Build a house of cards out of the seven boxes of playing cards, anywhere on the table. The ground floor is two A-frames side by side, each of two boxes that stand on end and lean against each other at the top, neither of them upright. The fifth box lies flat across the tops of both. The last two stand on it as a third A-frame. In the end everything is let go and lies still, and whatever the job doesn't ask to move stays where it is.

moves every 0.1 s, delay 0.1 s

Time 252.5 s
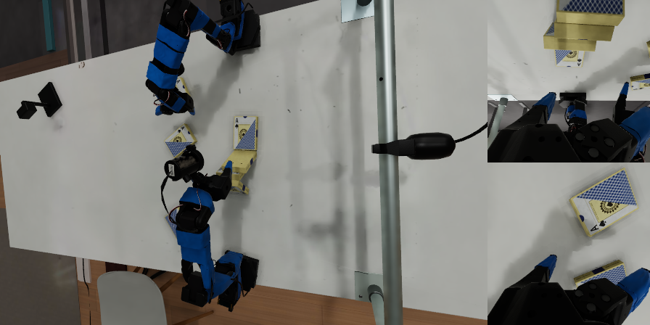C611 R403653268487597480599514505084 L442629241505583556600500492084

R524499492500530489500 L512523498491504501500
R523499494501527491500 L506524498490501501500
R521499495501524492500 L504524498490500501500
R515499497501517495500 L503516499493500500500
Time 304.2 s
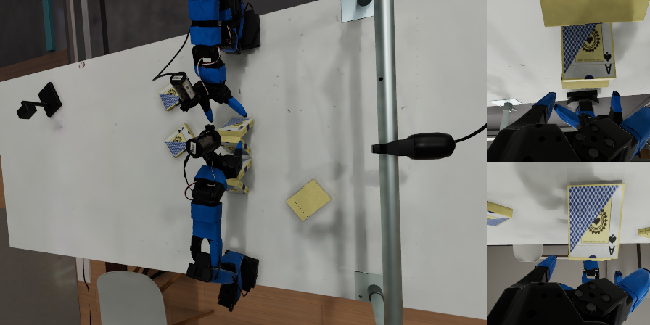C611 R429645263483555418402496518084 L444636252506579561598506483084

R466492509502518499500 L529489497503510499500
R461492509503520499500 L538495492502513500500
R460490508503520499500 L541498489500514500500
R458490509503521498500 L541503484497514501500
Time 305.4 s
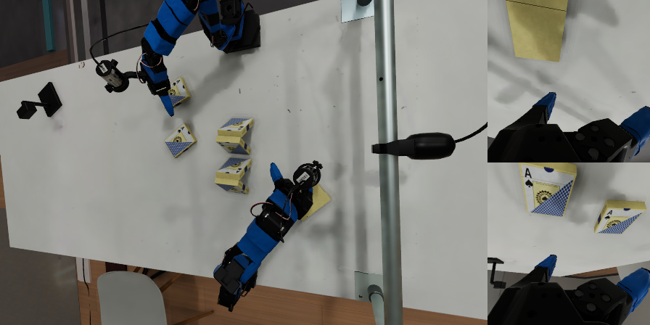C611 R385643281443573463442496581084 L485645228522594527574503432084

R484529526508513487500 L517518469490511509500
R490527521506510489500 L513517476493508507500
R493523516504507492500 L509516482495505505500
R496518509502503496500 L504513491497502503500
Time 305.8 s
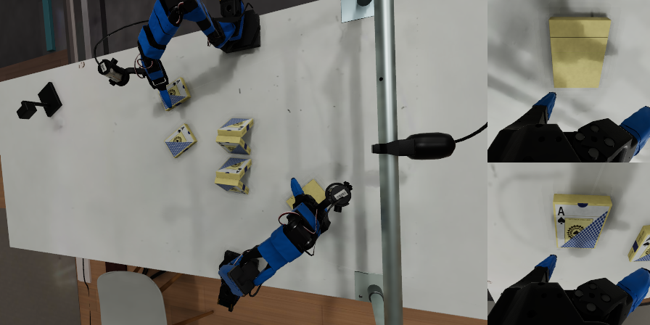C611 R381655291452585480456497590084 L491652217514598512563501422084

R497513504 L502512496
R500509501 L501510499
R502508501 L500507499
R501505501 L500504499
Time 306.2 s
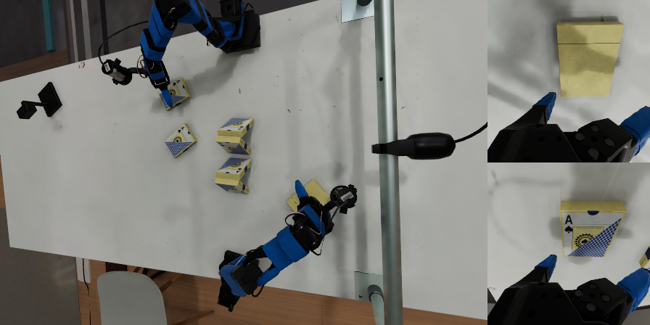C611 R379658292452585481458496591084 L492656215512599510562501421084

R501503501
R501502501
hold
hold
R501502501
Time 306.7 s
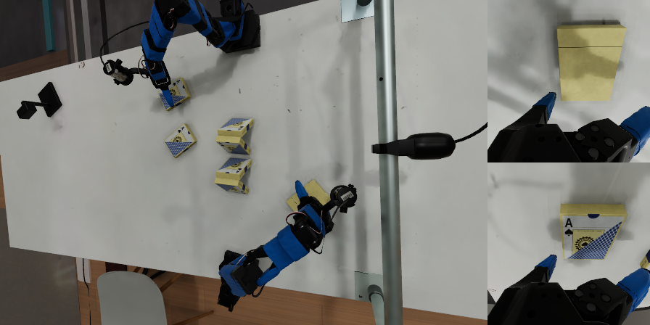C611 R379659292452586481458496591084 L492657215512599510562501421084

hold
hold
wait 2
R501502500500500499500
R502504499
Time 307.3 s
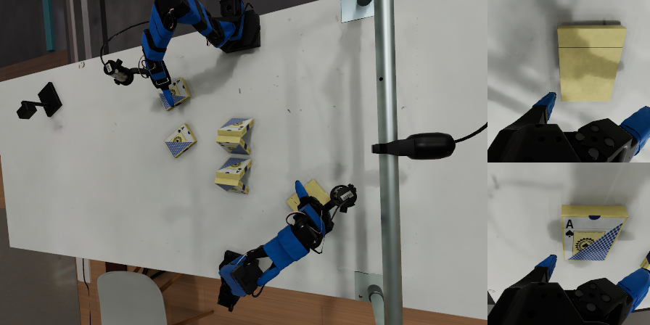C611 R379659292452586481458496591084 L492657215512599510562501422084

R502507498
R503509497500500499500
R504511497500500498500
R504511496499500498500
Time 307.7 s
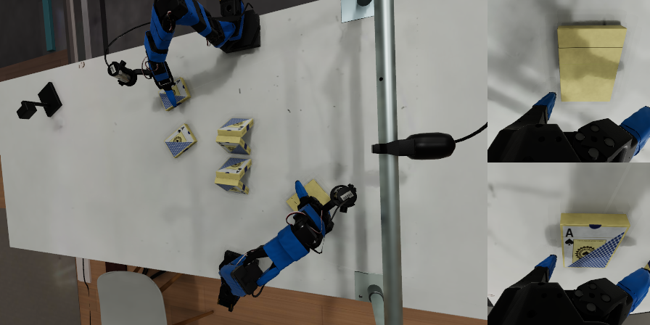C611 R380662293453586482458496590084 L492657215511599510562501422084

R505511496
R505509495500499499500
R504506496
R503505498
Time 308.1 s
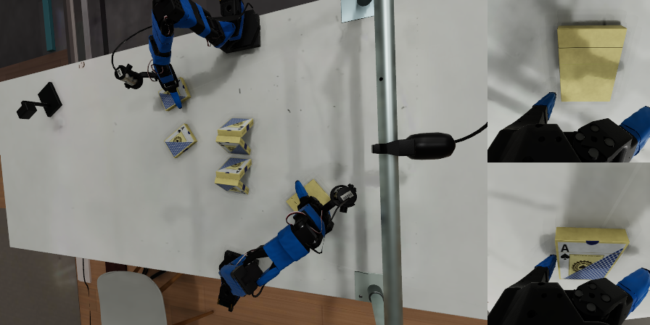C611 R381666292455587481456496590084 L492657215511599510562501422084

R504506499500500500500
R504506499
R505506499
R506507499
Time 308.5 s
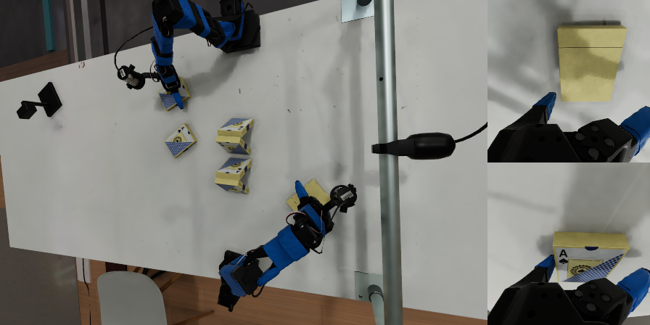C611 R381667292453586480456496590084 L492657215512599510562501422084

R506506500
R506506500501500497500
R506506500501500497460
R507506500501500496460
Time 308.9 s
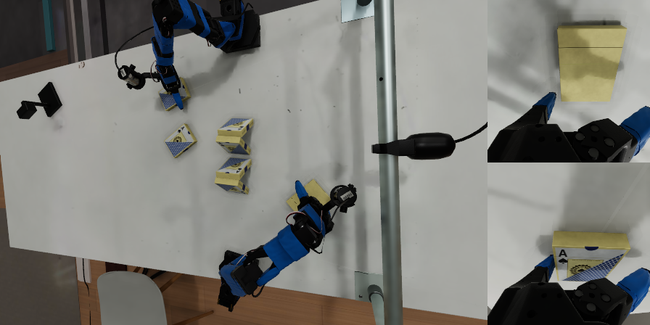C611 R380667291451585479456496589079 L492657215512599510562501422084

R506505500501500496460
R505505501501500497460
R504504501501500497460
R503503501501500498460
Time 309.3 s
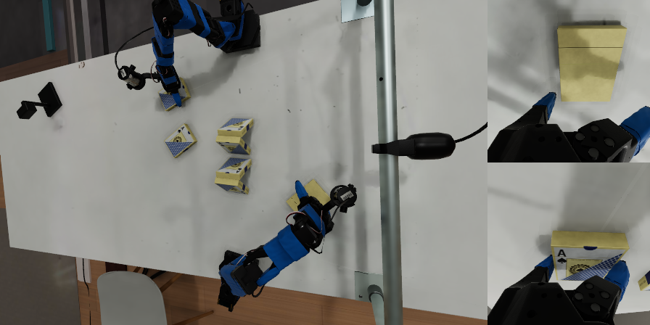C611 R380667291451584479455496589066 L492657215512599510562501422084

R503503501
R503503501
R503503501
R503502500
R502502500
R502502500
R502501500
hold
R501501500
hold
R499498500499500501490
R497494499499500503490
R494486497497500506490
R490479495495500510490
R485470491494499513490
R479462488492499516490
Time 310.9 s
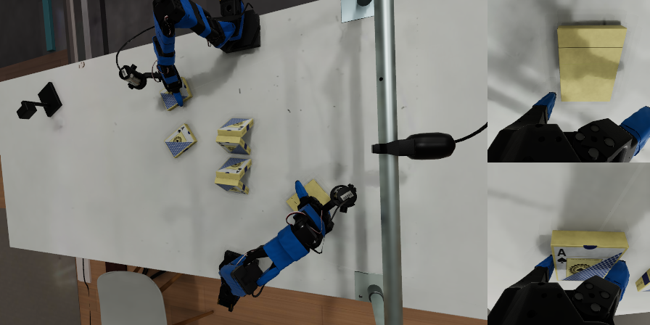C611 R382667291452585479455496589066 L492657215512599510562501422084

R478457482492497517490
R477452476491495518490
R479450470491493516490
R482449468492492515490
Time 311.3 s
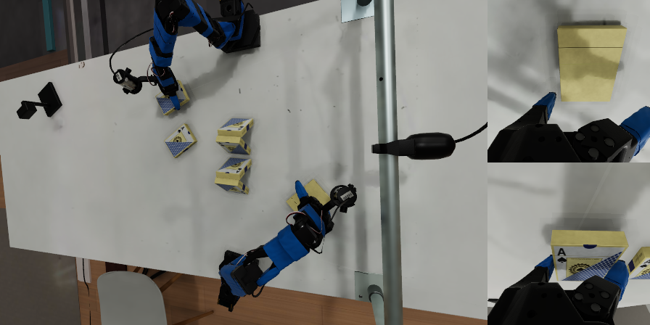C611 R382661286452584475449496586066 L492657215512599510562501422084

R486449466492491514490
R489449466491491513490
R496451466491490513490
R501454467492489511490
